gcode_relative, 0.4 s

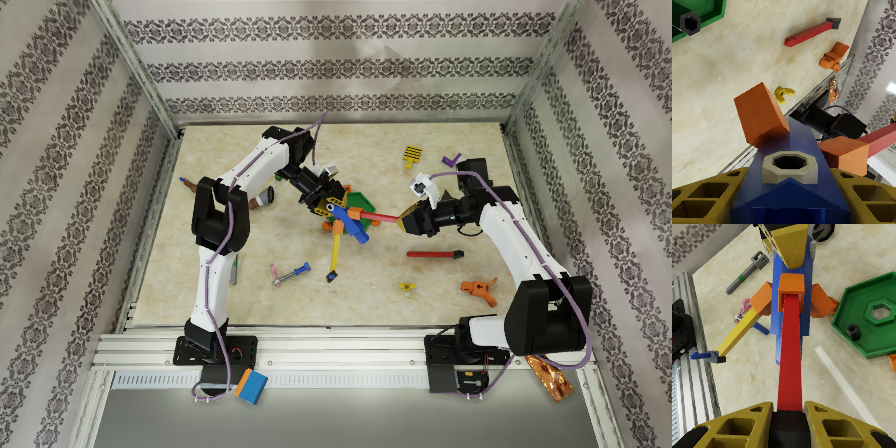R 259 -153 203, 15 82 -55, 77 -44 -45, 16. L 323 7 161, -40 -74 -54, 7 -62 79, 38. Camera -173 -11 966, 49 2 -87, 0 -100 -2

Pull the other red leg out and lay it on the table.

T1 G91 G1 X1.4 Y-2.1 Z4.6 A-0.5 B0.8 C-0.5 S0.0
T2 G91 G1 X1.2 Y1.1 Z-0.2 A0.3 B-0.1 C0.3 S0.0
